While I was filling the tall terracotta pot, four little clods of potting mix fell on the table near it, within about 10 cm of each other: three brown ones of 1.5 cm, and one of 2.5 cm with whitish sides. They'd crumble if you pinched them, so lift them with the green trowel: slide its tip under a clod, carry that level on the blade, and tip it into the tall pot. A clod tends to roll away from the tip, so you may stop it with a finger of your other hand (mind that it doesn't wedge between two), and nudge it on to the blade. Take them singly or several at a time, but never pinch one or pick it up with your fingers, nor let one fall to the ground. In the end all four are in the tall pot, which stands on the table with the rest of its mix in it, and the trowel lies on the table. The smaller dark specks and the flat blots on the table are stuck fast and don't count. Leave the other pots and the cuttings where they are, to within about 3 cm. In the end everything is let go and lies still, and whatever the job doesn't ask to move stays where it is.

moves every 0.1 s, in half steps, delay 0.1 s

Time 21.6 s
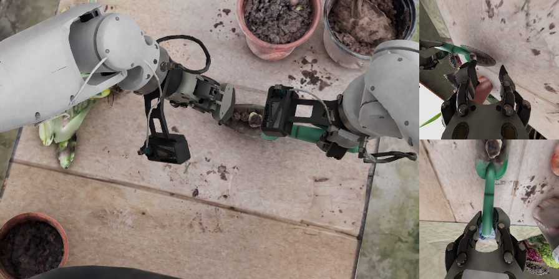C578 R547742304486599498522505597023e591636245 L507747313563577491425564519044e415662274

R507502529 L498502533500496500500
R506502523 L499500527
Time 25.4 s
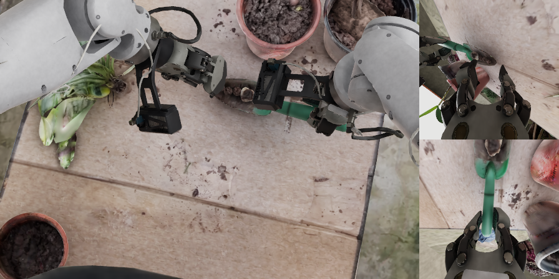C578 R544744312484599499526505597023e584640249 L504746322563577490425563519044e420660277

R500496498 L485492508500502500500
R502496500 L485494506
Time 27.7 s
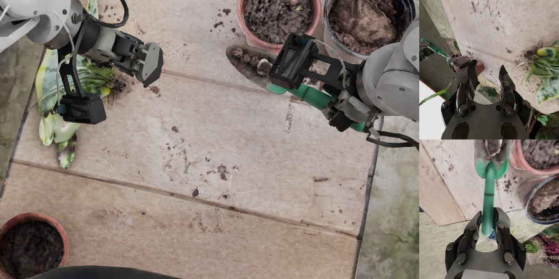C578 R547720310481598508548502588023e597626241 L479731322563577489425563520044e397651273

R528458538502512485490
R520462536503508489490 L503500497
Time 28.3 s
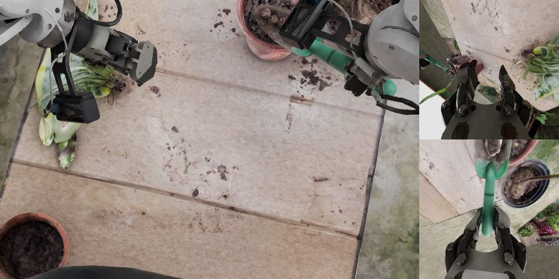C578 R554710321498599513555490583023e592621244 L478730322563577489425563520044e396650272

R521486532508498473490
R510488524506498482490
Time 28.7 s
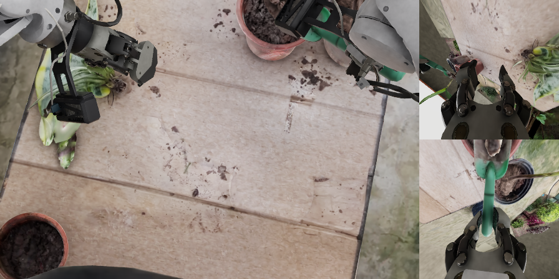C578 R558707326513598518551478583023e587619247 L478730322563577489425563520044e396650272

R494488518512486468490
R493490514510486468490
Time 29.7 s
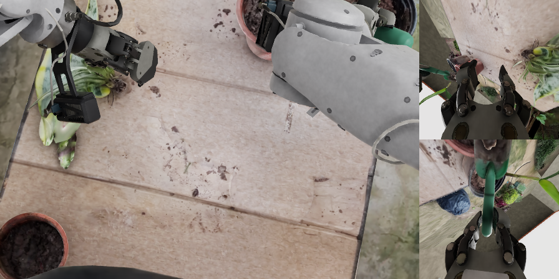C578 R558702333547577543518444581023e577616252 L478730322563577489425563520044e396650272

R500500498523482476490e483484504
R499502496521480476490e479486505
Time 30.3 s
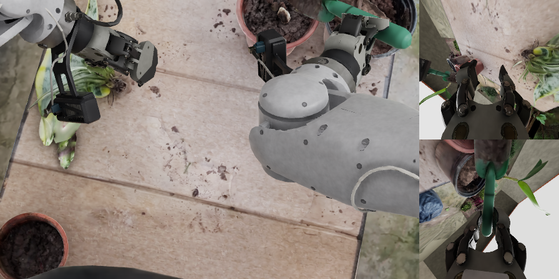C578 R557700333552552568488425565023e573613253 L478730322563577489425563520044e396650272

hold
hold
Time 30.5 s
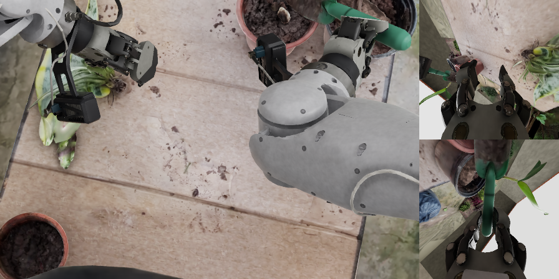C578 R557701333552550569487425565023e572613254 L478730322563577489425563520044e396650272

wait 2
R510496491495506512490
R518492483488512526490
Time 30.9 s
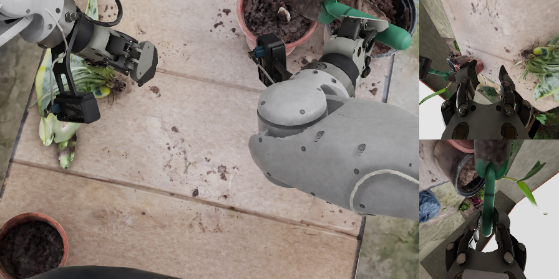C578 R557701333551552569488425565023e573613253 L478730322563577489425563520044e396650272

R522484482490516532490
R520482482491516531490
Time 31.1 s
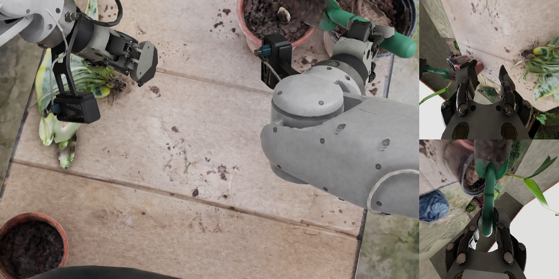C578 R559701330549560563498428569023e578612251 L478730322563577489425563520044e396650272

R510492473488512532490
R502498468488512532490
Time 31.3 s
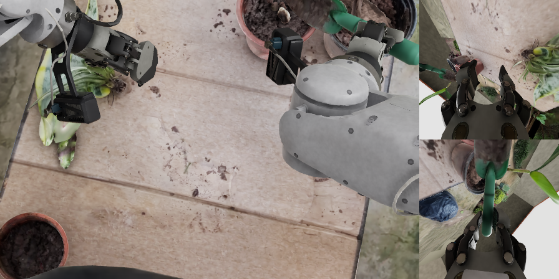C578 R561700328545568558510432572023e583611248 L478730322563577489425563520044e396650272

R493508458488510532490
R483516451486506533490
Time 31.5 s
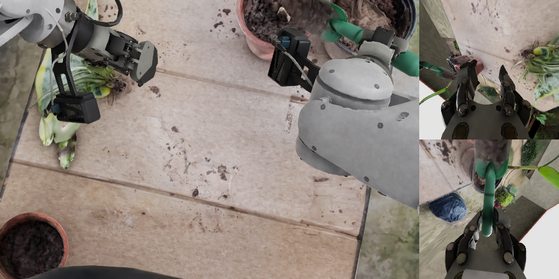C578 R561701324539575553520437575023e588610245 L478730322563577489425563520044e396650272

R477522444484504533490
R473524443485504531490
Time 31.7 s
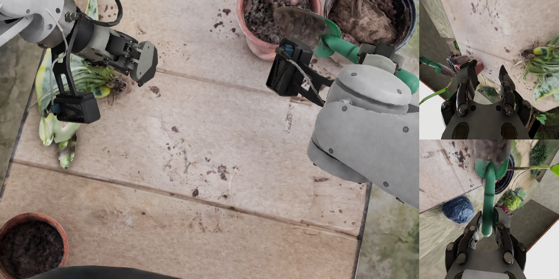C578 R559704318531582548528444578023e593611242 L478730322563577489425563520044e396650272

R482518463490504519490
R480522462489504521490e531528477
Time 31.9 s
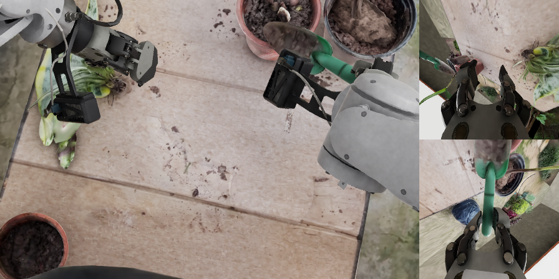C578 R556706313524587543534451580023e596612239 L478730322563577489425563520044e396650272

R473526449487504528490e540534469
R481522459491502521490
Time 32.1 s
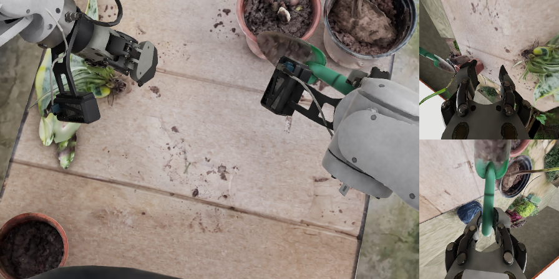C578 R554709309517590539539457582023e599615237 L478730322563577489425563520044e396650272

R483528465490502519490
R477540458486502526490
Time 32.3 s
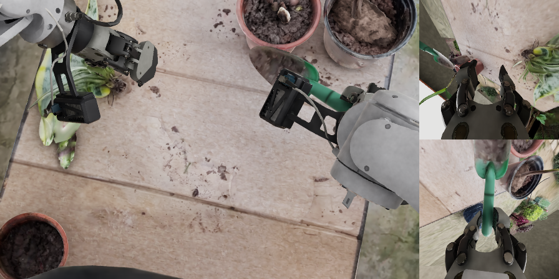C578 R552711305511593536542463583023e602617235 L478730322563577489425563520044e396650272

R486532469490502519490
R492538477492504517490
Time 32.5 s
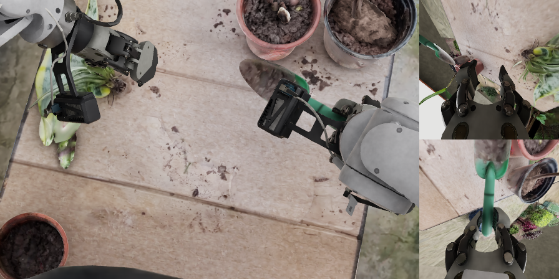C578 R550716301503595532545470584023e604620233 L478730322563577489425563520044e396650272

R487554474491502521490
R494546477492502517490
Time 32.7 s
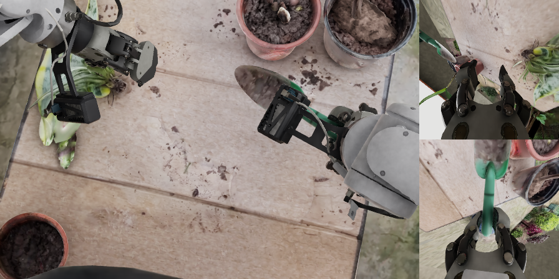C578 R548719299497595530547475585023e605622232 L478730322563577489425563520044e396650272

R500552484491502515490e512540489
R496562491492502518490e508550490
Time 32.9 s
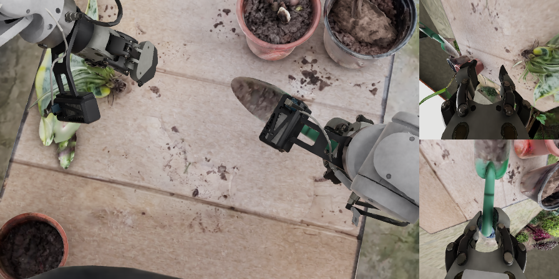C578 R547725296491596527548481585023e606625231 L478730322563577489425563520044e396650272

R499564488492504517490
R499564488492504517490
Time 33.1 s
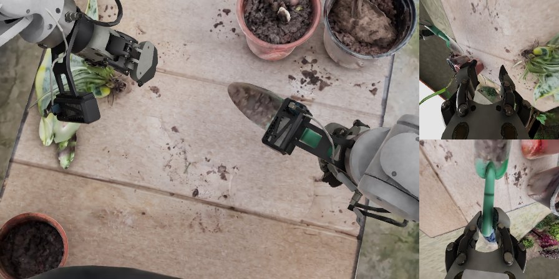C578 R547731295485596524550486586023e607630230 L478730322563577489425563520044e396650272

R498566492492502518490
R502562491491502515490
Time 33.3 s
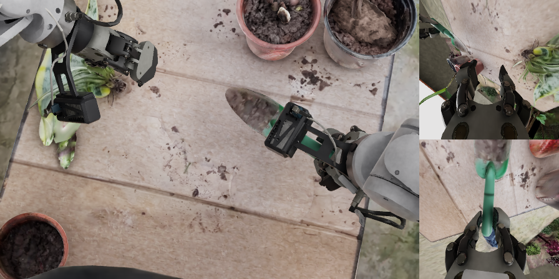C578 R546737295479595522551492586023e607634230 L478730322563577489425563520044e396650272

R502554491494502510490
R499544494496502509490
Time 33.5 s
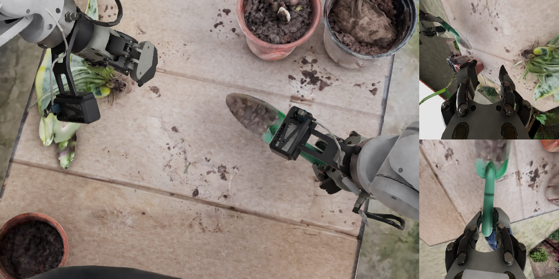C578 R546743294474595520552496585023e606637230 L478730322563577489425563520044e396650272

R498538492496500507490
R499530496496500507490
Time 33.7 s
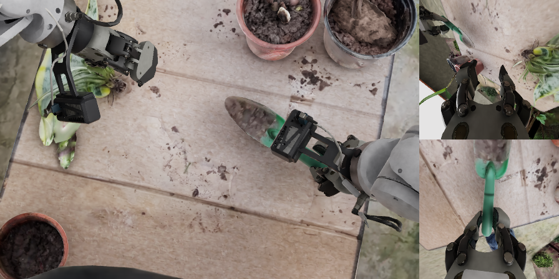C578 R546747293471594518552499585023e605639230 L478730322563577489425563520044e396650272

R499524496497500505490e499524494
R501518498e499522494
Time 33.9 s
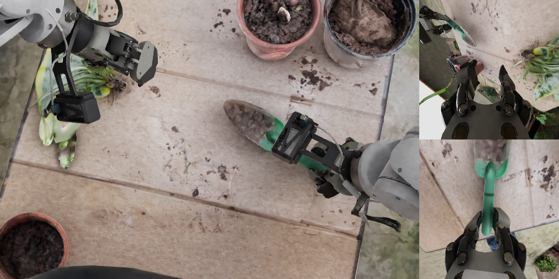C578 R545750293469594517552501586023e605641230 L478730322563577489425563520044e396650272

R500514500
R500514502499502502490
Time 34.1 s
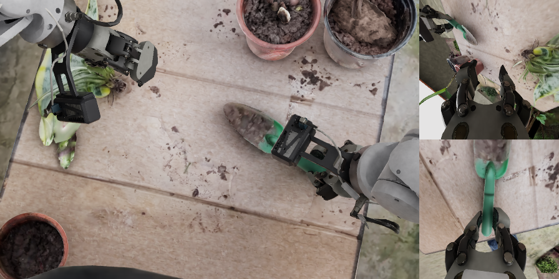C578 R545752292469594517552502586023e605643230 L478730322563577489425563520044e396650272

R499514502
R499514502
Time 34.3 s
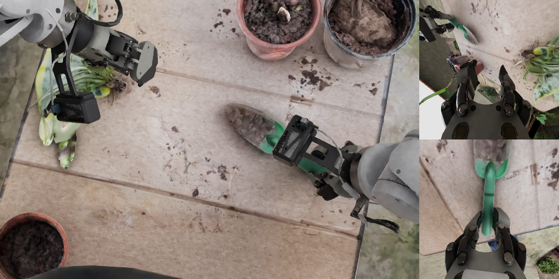C578 R546753292469594516552503585023e604644230 L478730322563577489425563520044e396650272

R499508502
hold
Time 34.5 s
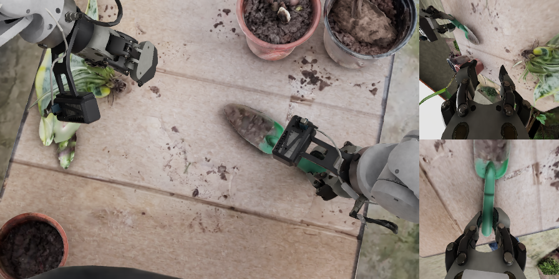C578 R545755292468593516552503585023e604645230 L478730322563577489425563520044e396650272

hold
hold
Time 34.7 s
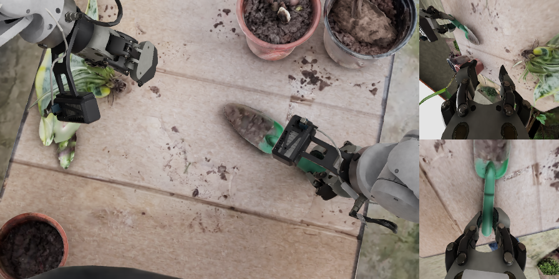C578 R545755292468593516552503585023e604645230 L478730322563577489425563520044e396650272

hold
R500502500500500502536
R500502500500500502536
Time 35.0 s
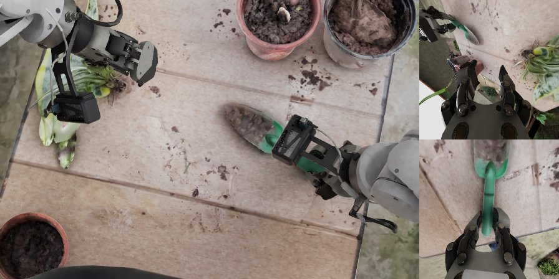C578 R545755292468593516552503585026e604645230 L478730322563577489425563520044e396650272

R502500500500500500529
R502498501500500500510
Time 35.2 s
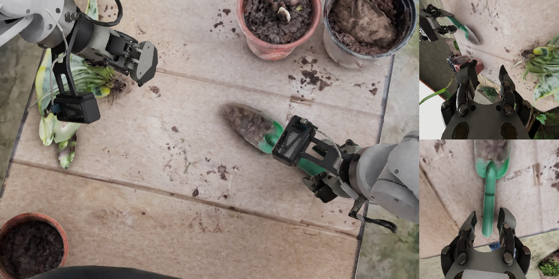C578 R545755292467593516552503585052e604645230 L478730322563577489425563520044e396650272

R500498500
hold
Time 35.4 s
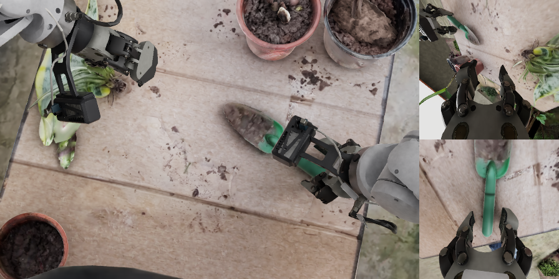C578 R545755292467593516552503585057e604645230 L478730322563577489425563520044e396650272

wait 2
R504474499
R507448496
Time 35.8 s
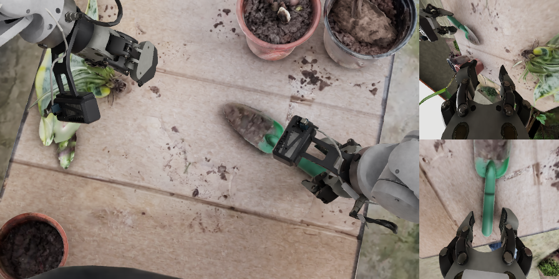C578 R546754292468593516552503585057e604644230 L478730322563577489425563520044e396650272

R510434499
R510432499
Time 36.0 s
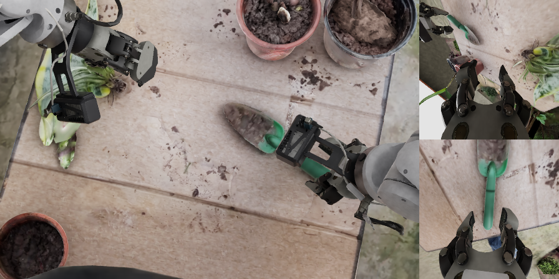C578 R547749291468593516552504585057e606642228 L478730322563577489425563520044e396650272

R510434499
R510434499
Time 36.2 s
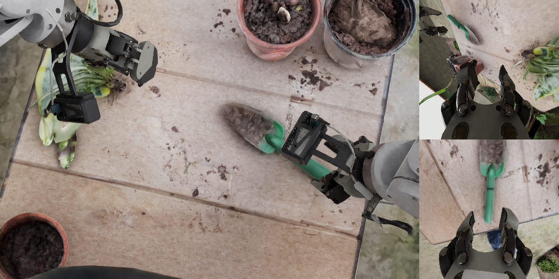C578 R548742291468593516552504585057e609638226 L478730322563577489425563520044e396650272

R506458500e515492478
R500484502e507504486
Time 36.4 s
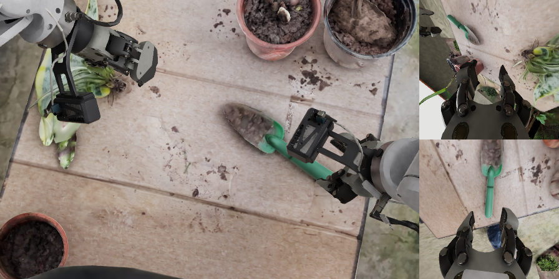C578 R549737291468593516552503585057e610636224 L478730322563577489425563520044e396650272

hold
R497502497
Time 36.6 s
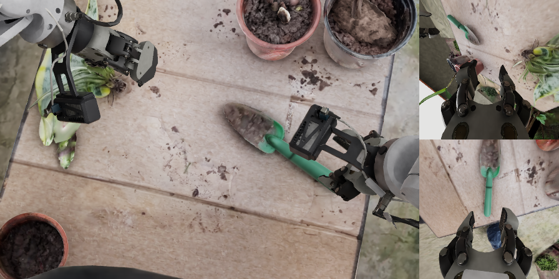C578 R549735291468593517552503585057e611636222 L478730322563577489425563520044e396650272

hold
hold
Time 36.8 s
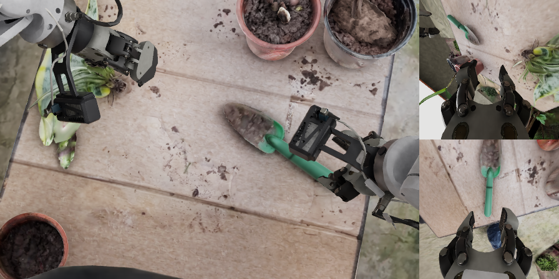C578 R549735291468593517552503585057e611636222 L478730322563577489425563520044e396650272

hold
hold
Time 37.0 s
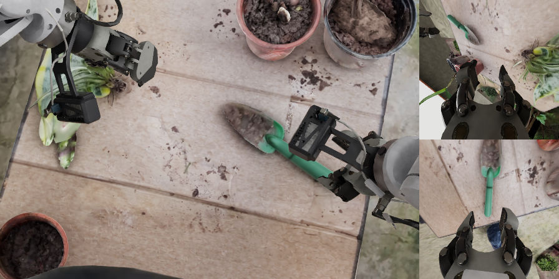C578 R549735291467593516552503585057e611636222 L478730322563577489425563520044e396650272

hold
hold
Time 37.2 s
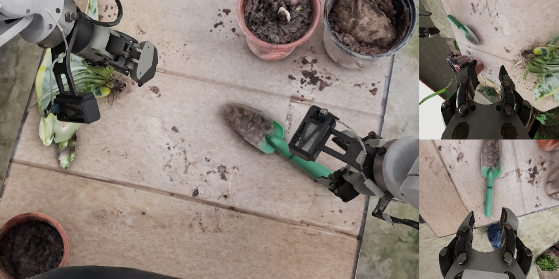C578 R549736291467593516552503585057e611637222 L478730322563577489425563520044e396650272

hold
hold
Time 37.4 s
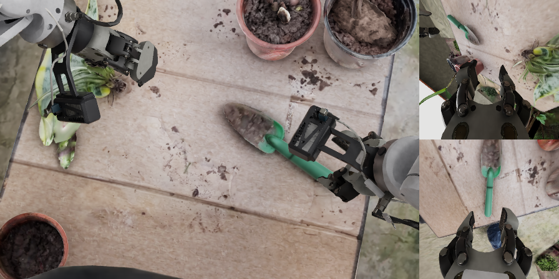C578 R549736291467593516552503585057e611637222 L478730322563577489425563520044e396650272

hold
hold
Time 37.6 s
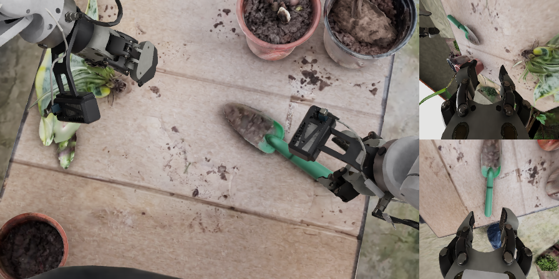C578 R549736291467593516552503585057e611637222 L478730322563577489425563520044e396650272

hold
hold
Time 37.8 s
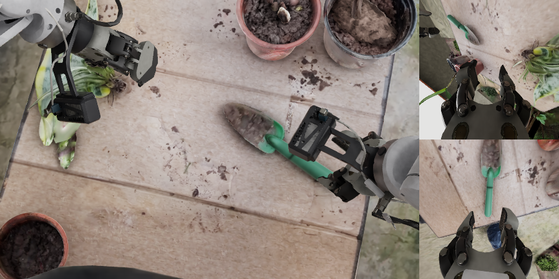C578 R549736291467593516552503585057e611637222 L478730322563577489425563520044e396650272

done
